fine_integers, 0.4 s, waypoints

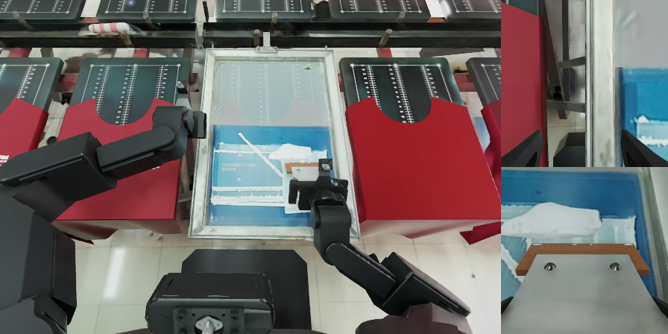R 335 -196 73, 72 0 -69, 0 -100 1, 96. L 488 140 92, 41 -1 -91, -2 -100 0, 58. Camera 127 -28 711, 36 0 -93, 0 -100 0
33466,-19575,7321,28861,90,12331,9582,48764,13988,9177,30664,-240,6537,5844

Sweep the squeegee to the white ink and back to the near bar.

34813,-19921,6843,28802,-67,12327,5440,48764,13988,9177,30660,-230,6561,5960
